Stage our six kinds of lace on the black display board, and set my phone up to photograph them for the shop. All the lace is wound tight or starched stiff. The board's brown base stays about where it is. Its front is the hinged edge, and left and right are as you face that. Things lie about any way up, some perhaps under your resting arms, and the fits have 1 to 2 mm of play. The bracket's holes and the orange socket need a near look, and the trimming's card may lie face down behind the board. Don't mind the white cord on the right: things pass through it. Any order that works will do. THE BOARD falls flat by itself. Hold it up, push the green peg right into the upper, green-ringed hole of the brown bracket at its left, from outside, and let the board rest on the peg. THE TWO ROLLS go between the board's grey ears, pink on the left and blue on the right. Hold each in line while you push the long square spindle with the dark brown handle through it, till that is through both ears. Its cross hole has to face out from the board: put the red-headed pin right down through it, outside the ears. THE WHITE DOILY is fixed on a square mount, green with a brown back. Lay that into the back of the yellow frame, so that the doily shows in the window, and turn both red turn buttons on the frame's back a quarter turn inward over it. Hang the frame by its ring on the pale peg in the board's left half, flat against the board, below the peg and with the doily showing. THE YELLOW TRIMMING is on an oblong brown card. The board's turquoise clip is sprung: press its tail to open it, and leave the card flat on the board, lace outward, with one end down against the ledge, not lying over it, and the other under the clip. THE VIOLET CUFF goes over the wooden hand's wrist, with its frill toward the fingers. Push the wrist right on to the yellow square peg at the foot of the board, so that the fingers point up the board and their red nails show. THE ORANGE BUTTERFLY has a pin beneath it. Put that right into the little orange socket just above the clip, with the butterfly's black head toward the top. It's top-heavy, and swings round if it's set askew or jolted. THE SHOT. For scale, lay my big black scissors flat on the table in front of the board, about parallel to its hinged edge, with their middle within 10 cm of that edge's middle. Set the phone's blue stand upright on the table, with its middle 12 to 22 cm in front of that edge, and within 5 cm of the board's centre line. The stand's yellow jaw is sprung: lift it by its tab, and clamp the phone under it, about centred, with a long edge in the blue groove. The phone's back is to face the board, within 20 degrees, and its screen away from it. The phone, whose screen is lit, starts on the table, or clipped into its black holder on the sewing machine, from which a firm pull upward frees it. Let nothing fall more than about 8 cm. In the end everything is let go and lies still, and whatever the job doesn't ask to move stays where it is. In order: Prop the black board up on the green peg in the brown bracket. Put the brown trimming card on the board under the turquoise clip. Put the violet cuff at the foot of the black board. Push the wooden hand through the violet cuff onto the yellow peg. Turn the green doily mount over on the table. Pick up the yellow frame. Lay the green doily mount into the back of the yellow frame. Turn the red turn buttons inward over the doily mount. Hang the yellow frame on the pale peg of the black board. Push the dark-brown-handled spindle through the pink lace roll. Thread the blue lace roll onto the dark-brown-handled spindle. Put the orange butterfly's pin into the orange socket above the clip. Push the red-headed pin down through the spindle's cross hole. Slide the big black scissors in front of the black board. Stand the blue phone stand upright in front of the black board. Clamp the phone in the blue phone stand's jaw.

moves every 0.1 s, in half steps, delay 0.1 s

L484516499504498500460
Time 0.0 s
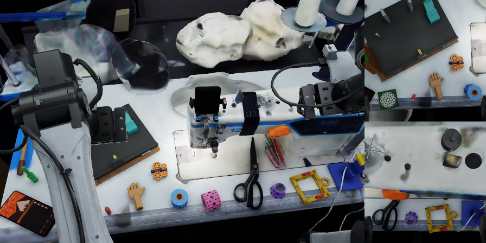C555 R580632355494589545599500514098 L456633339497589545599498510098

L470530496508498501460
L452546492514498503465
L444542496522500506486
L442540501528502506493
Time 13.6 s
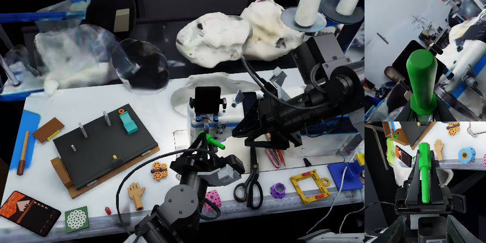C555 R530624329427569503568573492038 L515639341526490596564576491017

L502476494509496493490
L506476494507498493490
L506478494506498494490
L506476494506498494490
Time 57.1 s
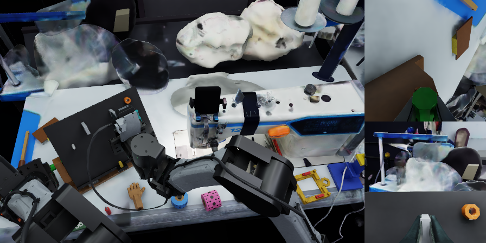C555 R456659372446497584584499554008 L409686344485571569461432561017

R489502513492500495500
R491500509494500498500
R493498507
R494498506
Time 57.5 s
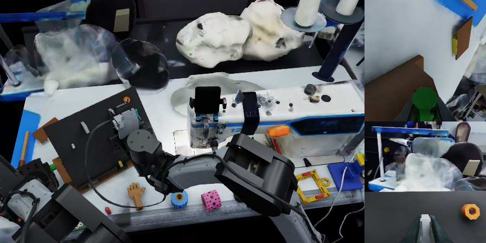C555 R455660374446501584584499554008 L409686344485571569461432561017

R494498506
R496498504
R496496504
R496496504
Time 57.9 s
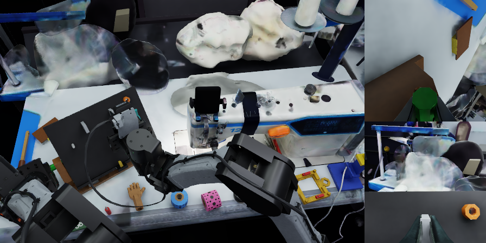C555 R455660374446501584584499554008 L409686344485571569461432561017

R496496502
R498496502
R498496500
R498496500
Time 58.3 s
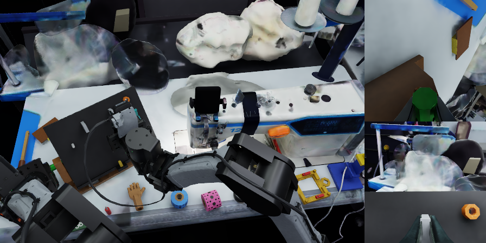C555 R455660374446503584584499554008 L409686344485571569461432561017

R498494500502502502526 L500498502500500500532
R498496500502502502526 L500498502500500500532
R502534498495502492516 L496500500498498502522
R500654502477502460500 L481502490496492506500
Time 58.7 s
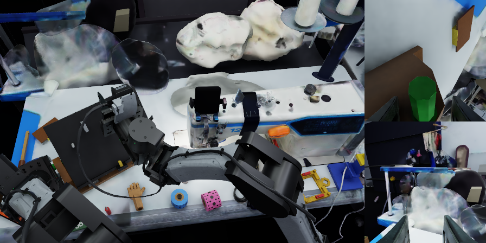C555 R455634374448478582583511555033 L412686345489569571461431561047

R483734513467502439500 L481502490496492506500
R481738515465502437500 L483502491496494506500
R483708515468502443500 L483502493496494504500
R489654511473502456500 L487502493496494504500
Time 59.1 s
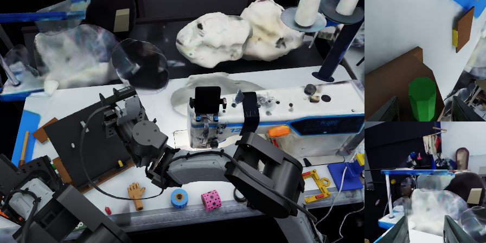C555 R455643373447483583583508555033 L411686345488570571461431561047

R494594506482502469500 L488500495498496504500
R498552504487500481500 L492502495
R500536502491500487500 L494500498
R500528502493500489500
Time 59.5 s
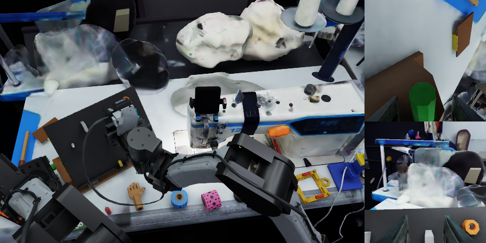C555 R454655374445496584584501555033 L410686344486571569461432562047

R500520502495500492500
R500512502496500494500
R502506502
hold
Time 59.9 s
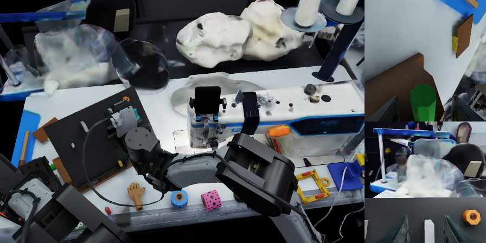C555 R454659374445501584584499555033 L410686344486571569461432562047

R502494502
R500494502
R500494500
R500494500
R500494500
R500494500
R500494500
R500494500
R500494500
R500494500
R500494500
R500496500
R500496500
R500496500
R500496500
R509496485 L502494494
R518498471 L503488488
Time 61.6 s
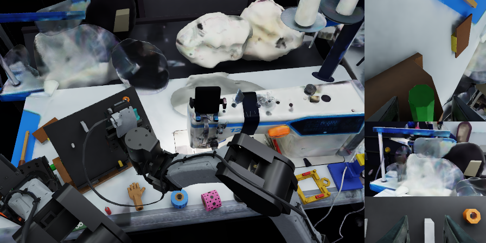C555 R454659374445501584584499555033 L410686344486570570461431562047

R529498460 L506480478
R530480450 L510474473
R530460448505502508500 L508454473492506501500
R530454450505504510500 L504438474486512505500
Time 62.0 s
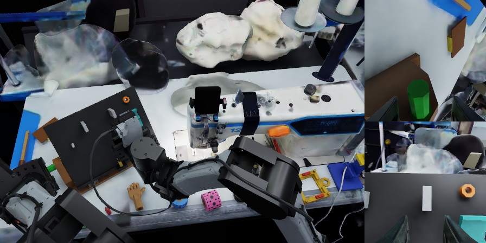C555 R458664368444505583583497556033 L409682342484570570462430561047

R523462468505504510500 L492438501477520510540
R515470483504504506500 L488450521471526514540
R508476495504504506500 L499486518469522506533
R508480497 L500516526463524505512
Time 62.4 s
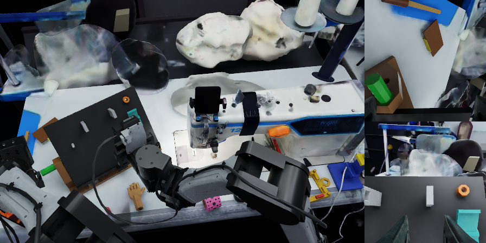C555 R460661364444502583583498556033 L403667345482570569476429566089

R508480497 L499528532457526505506
R506482496 L490522547455530512500
R504484496 L486516553457534517500
R502484496 L490526547454534518500
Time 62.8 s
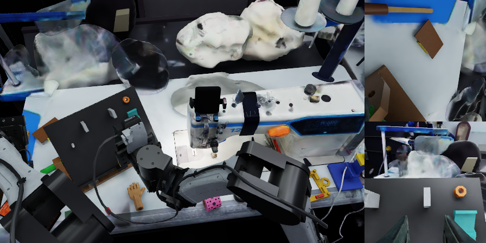C555 R461660364445501584584499555033 L399665354485578561491438578098

R500492496 L491536541452534518500
L497546540453536516500
R500504500 L499552538453536516500
R500504500 L501558536453538516500
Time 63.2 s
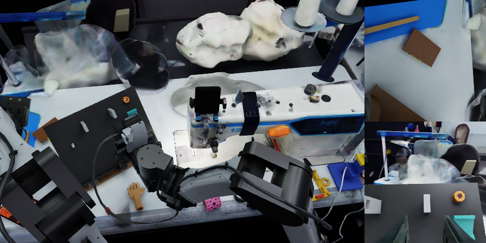C555 R461658363446499584584500554033 L395665366485584552513450586098

R500504500 L505562537452538518500
L507568535452538518500
L509572533452538518500
L512578529453540516500
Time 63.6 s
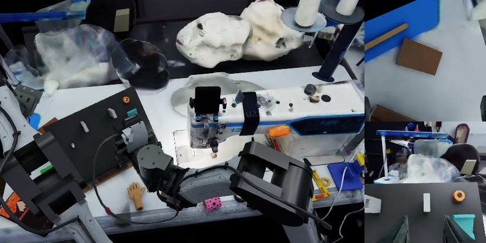C555 R461658363446499584584500554033 L393670376484590541535466587098

L512584525453540516500
L515590519453538516500
L517592513455536514500
L518580503461528511500
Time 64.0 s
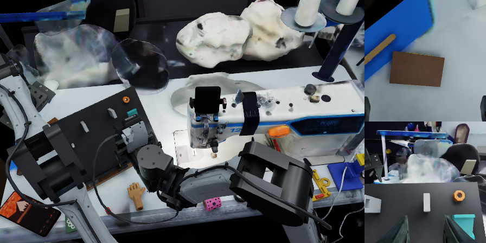C555 R461658363446499584584500554033 L393679385482593531555483582098

L512572497467520507500
L509562491471514506500
L505556492476510504500
L507554491478508502500
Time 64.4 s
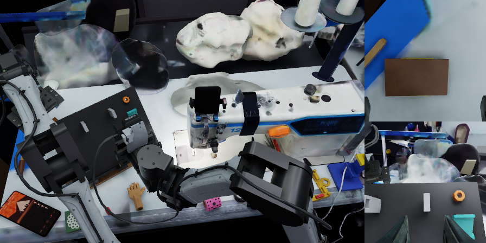C555 R461658363446499584584500554033 L393686388480595525564494576098

L509550489480506500500
L511548485482504499500
L509544485484502499500
L507546485484500499500
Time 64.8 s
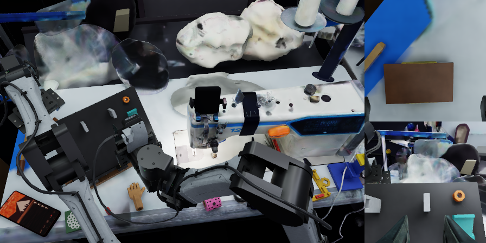C555 R461658363446499584584500554033 L392689388480595523566496575098

L507548485486500499500
L505552484484500499500
L505554484484500497500
L503540488488500499500
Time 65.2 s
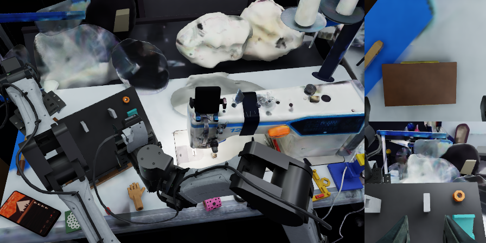C555 R461658363446499584584500554033 L392691388480596521567497574098

L505538488488500499500
L507534491488500499500
L509536489488500499500
L509536487488498499500
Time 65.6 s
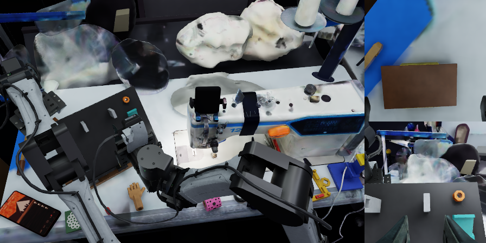C555 R461658363446499584584500554033 L392692388480596522567497574098

L509536487488498499500
L507530487488498499500
L505518492492498499500
L504512494
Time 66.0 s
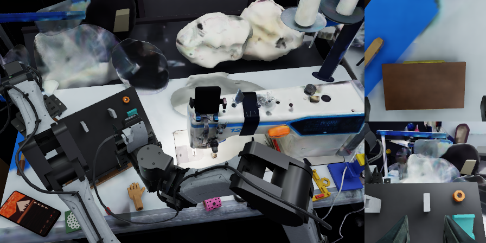C555 R461658363446499584584500554033 L392695386480596518567500574098

L506506496
L506498498
L504494500
L502494500
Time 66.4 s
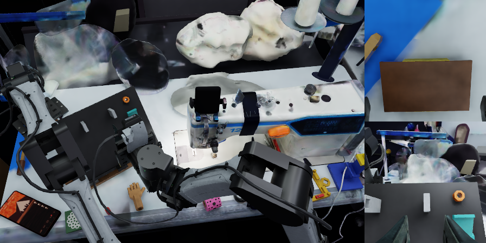C555 R461658363446499584584500554033 L393697386480597516567501574098

L500494500
L498494502
L498494502
L498494502
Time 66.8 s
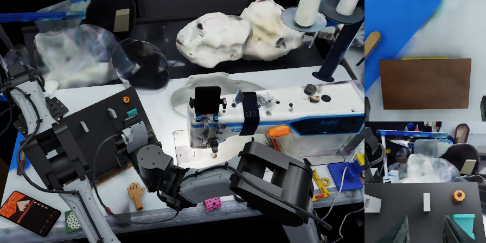C555 R461658363446499584584500554033 L393696386481597516567501575098

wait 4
L498508500
L498514502
L498520502
L498520502
L498520500
L498516500
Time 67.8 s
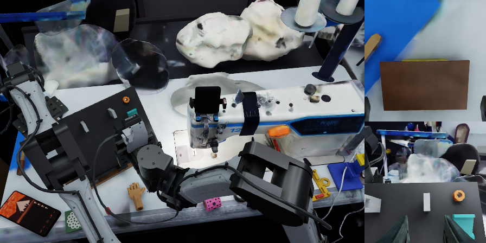C555 R461658363446499584584500554033 L393696386480597516567501575098

L498514500
L498512500
L500512500
L500512500
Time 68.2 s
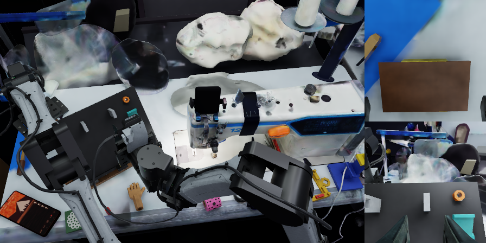C555 R461658363446499584584500554033 L393697386480597516567501575098

L500508500
hold
hold
hold
